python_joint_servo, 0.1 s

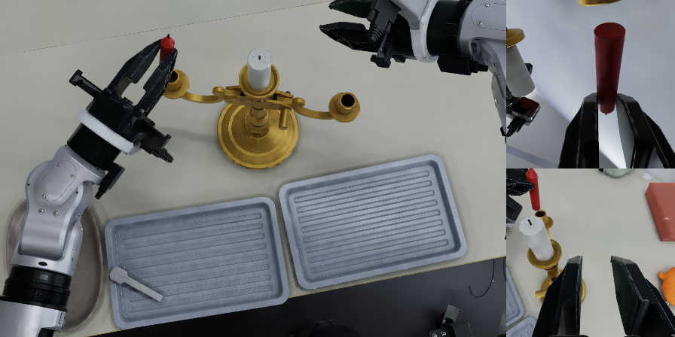R joints -90 -50 22 22 30 64 56, 403 -82 265, 49 72 -50, 82 -57 -1, 22. L joints -60 57 -44 18 111 15 30, 414 91 231, 67 -73 15, 73 68 8, 13. Camera 142 50 822, 22 -4 -97, -19 -98 0
right.servo_j([-1.571, -0.872, 0.385, 0.383, 0.526, 1.116, 0.983])
right.gripper.move(0.022)
left.servo_j([-1.049, 0.991, -0.775, 0.318, 1.945, 0.255, 0.521])
left.gripper.move(0.013)

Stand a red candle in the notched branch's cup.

right.gripper.move(0.023)
left.servo_j([-1.085, 1.004, -0.869, 0.332, 1.896, 0.333, 0.509])
left.gripper.move(0.000)
